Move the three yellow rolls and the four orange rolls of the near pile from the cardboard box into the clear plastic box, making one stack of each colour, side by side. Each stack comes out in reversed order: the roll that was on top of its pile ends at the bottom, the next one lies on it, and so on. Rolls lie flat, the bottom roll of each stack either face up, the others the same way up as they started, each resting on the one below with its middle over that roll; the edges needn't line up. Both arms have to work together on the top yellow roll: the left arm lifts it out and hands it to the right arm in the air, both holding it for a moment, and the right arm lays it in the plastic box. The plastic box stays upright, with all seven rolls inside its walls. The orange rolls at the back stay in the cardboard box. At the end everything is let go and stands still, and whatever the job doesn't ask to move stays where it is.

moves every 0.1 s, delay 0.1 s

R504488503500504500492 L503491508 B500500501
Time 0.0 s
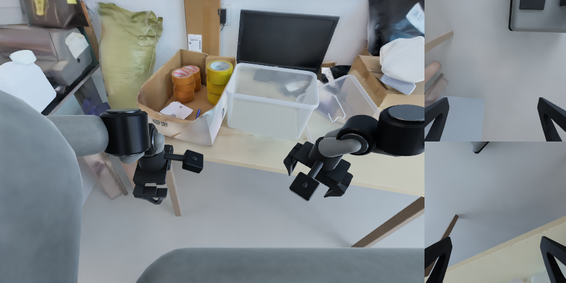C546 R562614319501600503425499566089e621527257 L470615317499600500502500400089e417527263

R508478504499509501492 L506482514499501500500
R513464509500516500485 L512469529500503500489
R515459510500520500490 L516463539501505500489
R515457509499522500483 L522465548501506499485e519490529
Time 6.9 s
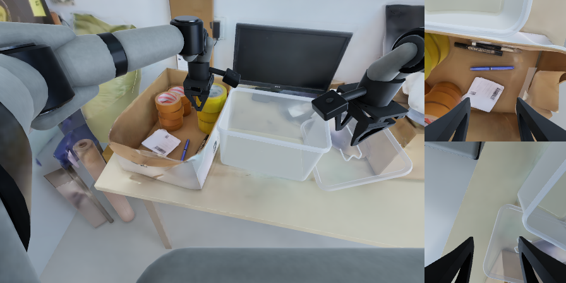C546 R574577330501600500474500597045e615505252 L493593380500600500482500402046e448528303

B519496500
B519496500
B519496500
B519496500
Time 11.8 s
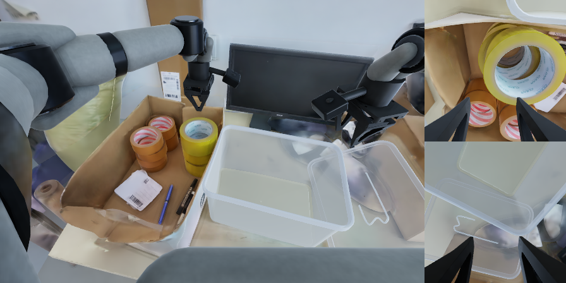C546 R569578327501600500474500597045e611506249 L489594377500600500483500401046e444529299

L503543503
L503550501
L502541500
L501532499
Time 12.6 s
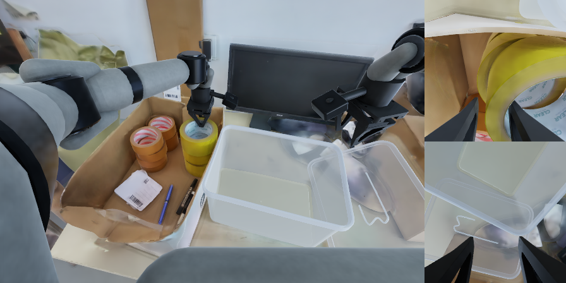C546 R569578327501600500474500597045e611506249 L489613378500600500483500401030e447539301

hold
L500499502
L500500501501500500470
L500500501501500500470
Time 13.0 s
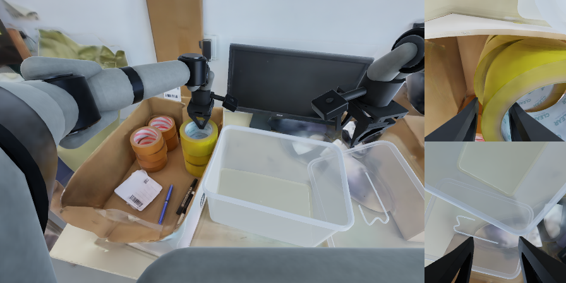C546 R569578327501600500474500597045e611506249 L489614378500600500483500401024e448538301

L500500500500500500482
L499499501500500500482
L500499500500500500482
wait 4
R489499499499501509500 L495489502
R478499498498503517500 L490478503
R476499499498503521500 L486460505500500496490
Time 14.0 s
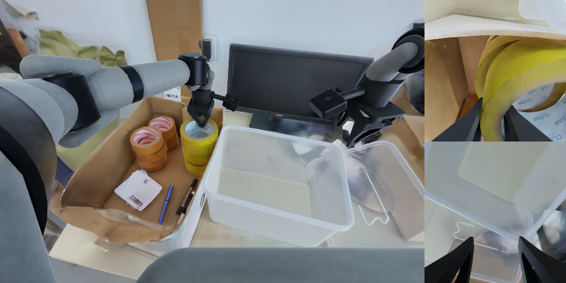C546 R566578326492600499475499597045e611506249 L489613378500600500482500402019e447537301

R480499500497503522500 L484448505500499491490
R482499499497504522500 L488448505499498483490
R483499499497504522500 L492456502498497476490
R483499499497504522500 L496467494496497473490
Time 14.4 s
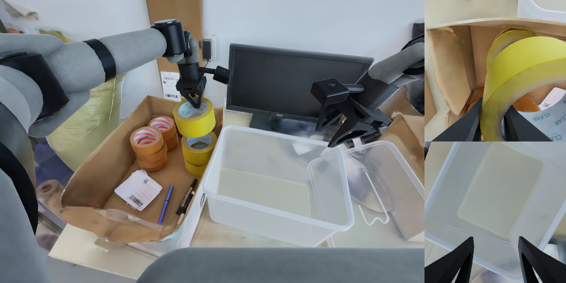C546 R556578326461592496479496598045e612507248 L486593381519598501484504401019e440531298

R484499500497504522500 L498475489495498473490
R484499499497504522500 L503483483496498473490
R484499499497504522500 L508485480497498473490e474508481
R485501498496504522500 L511488478497498473490e476511480
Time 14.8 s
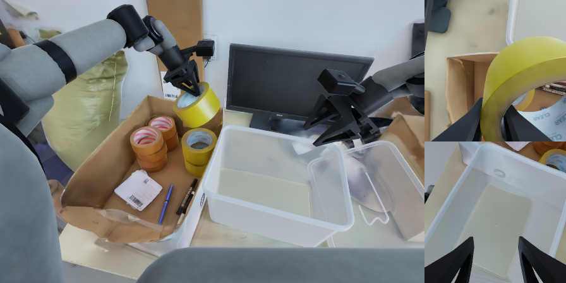C546 R548576326434575495485493599045e613510249 L489582376555583497488504401019e430534292

R485501498496503522500 L510491479497497473490
R484501498496503523500 L512495477497497472490
R482500498497504523500 L512500475497497473490
R480500498496503523500 L513501474497497473490
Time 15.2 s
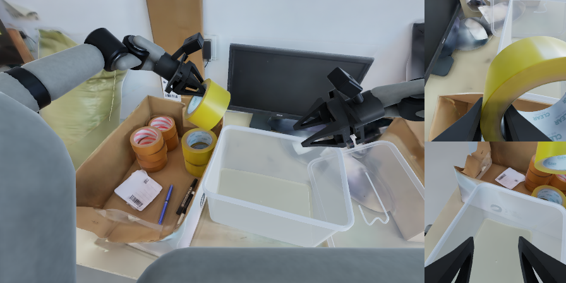C546 R542575325416554495490494599045e614513250 L494577369580560497492504400019e422538285

R480500498496503523500 L514499474497497472490
R479500499496503523500 L516497472497497472490
R478500498496503523500 L517498470497498472490
R477499498497503521500 L515498473497498478490
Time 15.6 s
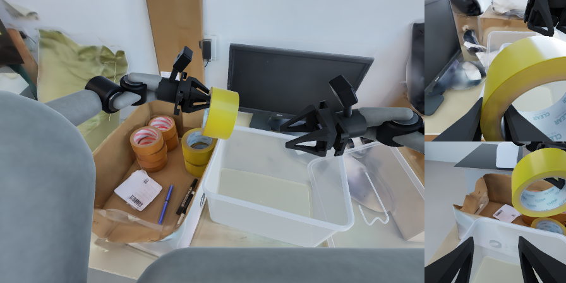C546 R533575325402520498497497600045e615523256 L502576357598520498498502400019e416548277

R477500498497503518500 L513500477497499483490
R486500499498501510500 L507499487499499491490
R496500500499500504500 L503499495500499496490
L500499498
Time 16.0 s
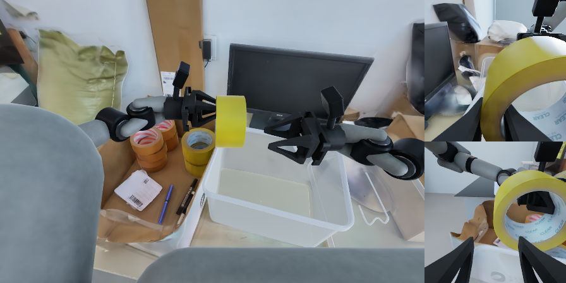C546 R525575324400501499499500600045e615531260 L506576350600502500500499400019e415554273

L500498498
L500499498
L500498498
hold
